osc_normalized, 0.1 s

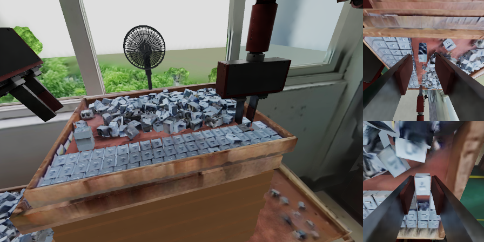R 442 -257 1, -1 1 -100, 4 -100 -1, 26. L 442 176 84, 1 -41 -91, 100 5 -1, 33. Base. Head -14 30. Camera 85 -11 223, 85 -18 -49, -22 -97 -2

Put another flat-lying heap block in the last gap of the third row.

[0.000, 0.000, 0.000, 0.000, 0.000, 0.000, 0.26, 0.000, 0.000, 0.000, 0.000, 0.000, 0.000, 0.29, 0.000, 0.000, 0.000, 0.000, 0.000]
